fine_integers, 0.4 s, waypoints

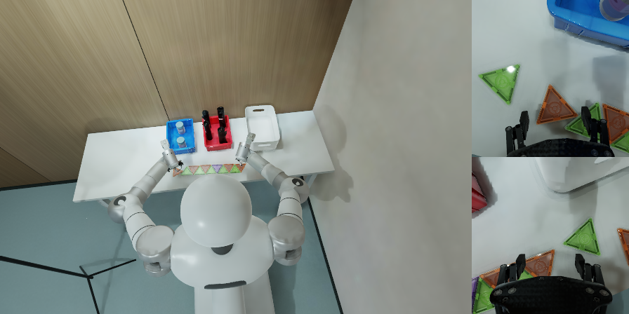R 591 -142 57, 32 -9 -94, -38 -92 -4, 70. L 584 289 56, 32 15 -94, 39 -92 -1, 71. Camera -185 -44 1385, 52 -3 -85, -8 -100 -2
59055,-14248,5711,30103,-6118,5219,7027,58410,28879,5624,-29527,-6008,-5361,7067

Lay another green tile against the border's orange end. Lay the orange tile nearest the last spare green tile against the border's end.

59640,-18763,5421,30152,-4161,5747,7096,57769,28883,5334,-26455,-11922,-5706,7100
